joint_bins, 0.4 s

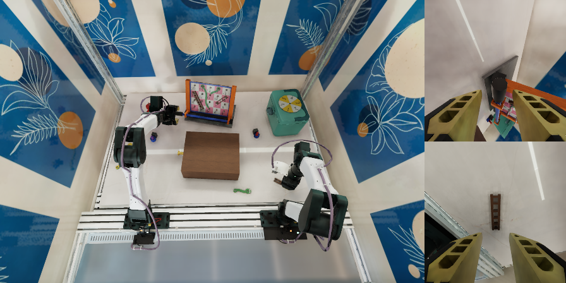R joints -14 69 37 -58 0 -74, 157 -347 55, -1 -1 -100, 86 -51 0, 40. L joints -4 124 86 -9 22 -84, 547 197 76, 60 -42 -68, 70 -14 70, 47. Camera -146 7 973, 50 0 -87, -2 -100 -1

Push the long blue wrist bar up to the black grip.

128 128 128 128 128 128 110 127 130 130 128 128 128 133
